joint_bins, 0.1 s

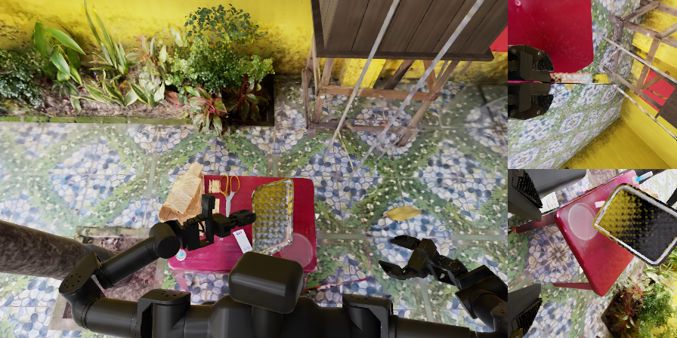R joints -23 -120 80 -109 -63 -36 36, 266 -434 244, 43 61 -67, 82 -58 0, 82. L joints -27 71 -48 -132 100 19 10, 384 46 258, 45 -78 -44, -52 -63 58, 2. Camera -11 40 1398, 46 0 -89, 2 -100 1

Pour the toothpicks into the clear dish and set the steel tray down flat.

128 128 128 128 128 128 128 254 128 128 128 128 128 128 128 0
